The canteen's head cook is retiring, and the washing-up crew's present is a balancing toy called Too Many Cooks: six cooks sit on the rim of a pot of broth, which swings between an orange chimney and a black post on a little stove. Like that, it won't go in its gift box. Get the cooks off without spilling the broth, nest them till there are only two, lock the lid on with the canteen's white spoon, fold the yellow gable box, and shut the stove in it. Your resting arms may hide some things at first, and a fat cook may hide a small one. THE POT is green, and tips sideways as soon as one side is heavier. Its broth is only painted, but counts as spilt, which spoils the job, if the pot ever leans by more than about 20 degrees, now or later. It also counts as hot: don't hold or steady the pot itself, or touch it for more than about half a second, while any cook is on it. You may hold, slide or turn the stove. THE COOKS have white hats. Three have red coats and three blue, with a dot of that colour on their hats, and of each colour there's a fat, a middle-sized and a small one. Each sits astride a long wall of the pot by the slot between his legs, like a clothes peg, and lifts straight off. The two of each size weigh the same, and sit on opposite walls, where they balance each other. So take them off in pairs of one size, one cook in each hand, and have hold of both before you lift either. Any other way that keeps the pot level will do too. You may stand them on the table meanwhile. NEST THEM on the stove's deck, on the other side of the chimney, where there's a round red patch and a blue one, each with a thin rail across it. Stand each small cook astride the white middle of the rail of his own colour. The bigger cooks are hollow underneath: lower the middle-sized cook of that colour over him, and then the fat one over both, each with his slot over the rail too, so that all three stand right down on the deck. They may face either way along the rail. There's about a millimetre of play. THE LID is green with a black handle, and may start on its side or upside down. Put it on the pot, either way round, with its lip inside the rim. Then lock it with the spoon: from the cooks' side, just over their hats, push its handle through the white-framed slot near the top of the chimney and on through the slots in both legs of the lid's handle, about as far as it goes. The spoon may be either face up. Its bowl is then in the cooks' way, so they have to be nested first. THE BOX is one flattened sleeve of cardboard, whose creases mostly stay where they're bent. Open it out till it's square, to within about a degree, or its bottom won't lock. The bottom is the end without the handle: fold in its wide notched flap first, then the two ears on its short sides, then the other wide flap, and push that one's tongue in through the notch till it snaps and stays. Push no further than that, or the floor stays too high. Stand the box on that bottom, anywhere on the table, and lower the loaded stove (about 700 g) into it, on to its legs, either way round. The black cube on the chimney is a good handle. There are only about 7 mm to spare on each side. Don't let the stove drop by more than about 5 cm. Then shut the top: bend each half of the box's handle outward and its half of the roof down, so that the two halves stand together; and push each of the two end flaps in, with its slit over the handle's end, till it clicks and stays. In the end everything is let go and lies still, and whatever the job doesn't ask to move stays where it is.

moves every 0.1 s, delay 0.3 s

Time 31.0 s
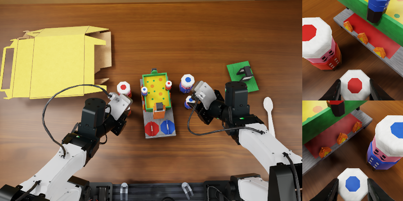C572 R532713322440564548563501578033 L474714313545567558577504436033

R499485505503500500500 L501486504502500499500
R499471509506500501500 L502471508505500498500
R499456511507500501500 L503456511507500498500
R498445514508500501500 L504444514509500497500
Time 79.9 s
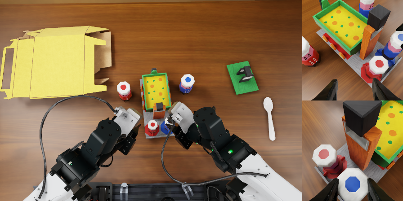C572 R512702301438565545563505578031 L484693296547565560578501437040

R499498500
hold
hold
hold
hold
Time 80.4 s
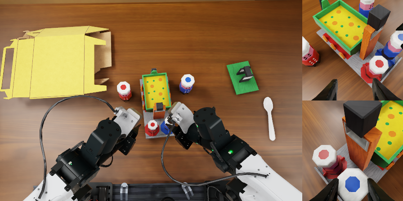C572 R512701301438564546563505578031 L484693296547565560578501437040

hold
R499504500
R499508499501501501490
R500509499
R501511499
R501509500
R500510500
R501511499
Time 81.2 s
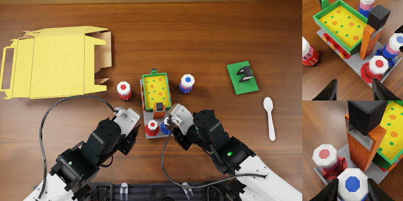C572 R512703301438562547562503578031 L484693296547565560578501437040

R501511499
R501510500
R501509500
R501507499
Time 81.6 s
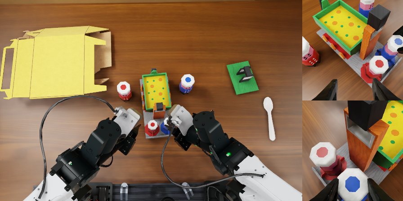C572 R512705301437562548562503578031 L484693296547565560578501437040

R501505499
R501504500
R500503500
R500503500
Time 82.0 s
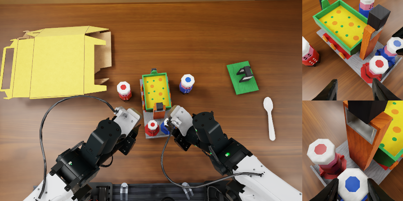C572 R512706300438562547562503578031 L484693296547565560578501437040

R500503500
R500502500
hold
hold
hold
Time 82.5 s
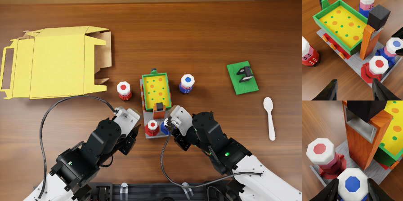C572 R512706301438562547563503578031 L484693296547565560578501437040

hold
hold
R500501499500499500514 L492505518499500501507
R500500500500499500508 L484511536498500502507
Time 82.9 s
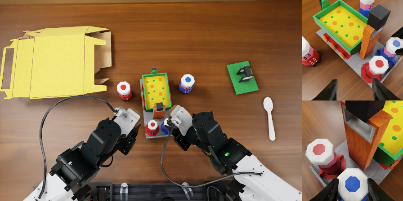C572 R512706301438562547563504577031 L484693296547565560578501437040

L481513547497502502513
L485512546497506502510
R502484505503501502500 L489503548501508499513
R503469509505502503500 L491496550504508498509
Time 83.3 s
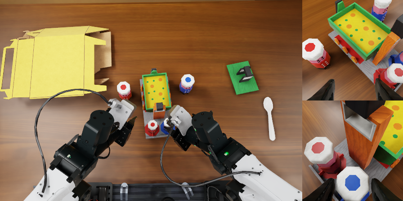C572 R512707301438563547563504577040 L478695304543566562582501442048

R504457506506502504500 L496506534501508499505
R504448506507501505500 L501514518499507499500
R517446510507501503520 L505514510500506499500
R528446514508500501521 L505512509501504499500
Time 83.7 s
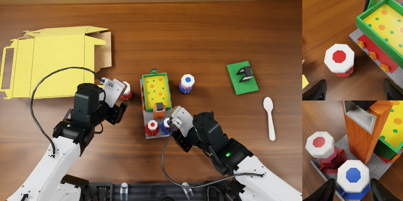C572 R514706299439565546564504577039 L471701320542569559582499442064

R526459529508498500515 L504511505
R519473540508495500506 L503511501
R513490550505493500500 L503501502500501499500
R509499555504492500500 L503492505503501499500
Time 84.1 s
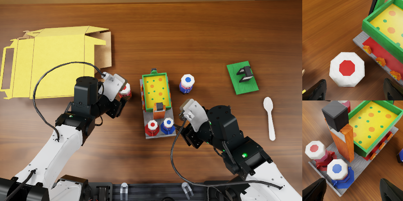C572 R523692304443563553569502572061 L472705325545568558579500439064

R507498559505492501500 L503492504
R507496560506492502500 L503493504
R504497549507493502500 L503493504
R501501536506494502500 L503493503
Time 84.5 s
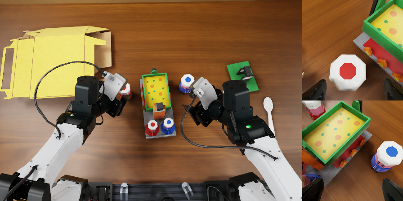C572 R529695319445566551569502572064 L472705326545568558579500438064

R497502523505495502500 L502493503
R497502519505496502500 L502493503
R497498514505497502500 L503493503
R498496511504497502500 L502494503
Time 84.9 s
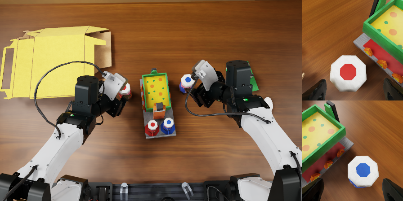C572 R531701334443565550567501574064 L472705326545567558579500438064

R496498503502497501500 L502494503
R493501497500496501500 L501495503
R493499497501496501500 L501496502
R495499499501497501500 L501498501
